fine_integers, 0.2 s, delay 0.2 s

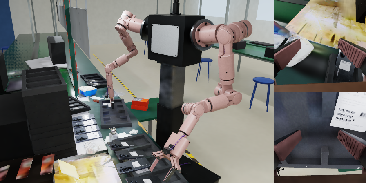R 89 -574 15, -5 7 -100, -50 -86 -4, 80. L 569 448 192, 74 1 -68, -1 -100 -2, 81. Base. Camera 1145 1008 849, -60 -72 -34, -77 64 0
8945,-57446,1526,-29768,8026,957,8008,56941,44767,19206,-28592,236,-12588,8081,0,0,0

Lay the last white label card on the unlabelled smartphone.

7858,-59665,1997,-29710,8855,615,8140,56952,44749,19214,-28583,218,-12587,8081,0,0,-2
